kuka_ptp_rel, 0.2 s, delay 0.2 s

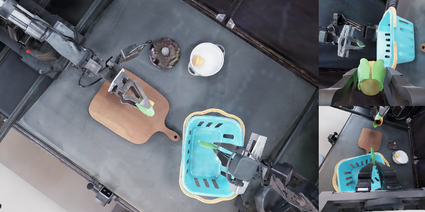R joints -19 -45 53 31 36 -52, 25 -178 227, -7 77 -63, 96 21 16, 5. L joints 4 -11 57 6 -37 -102, 8 45 222, 0 -99 -17, -14 17 -98, 46. Camera -18 -21 912, 7 5 -100, 57 -82 0

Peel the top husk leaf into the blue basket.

R: PTP_REL {A1 2.00, A2 5.61, A3 -0.73, A4 -4.57, A5 1.34, A6 3.86}
R: GRIP(0.0)
L: GRIP(35.2)
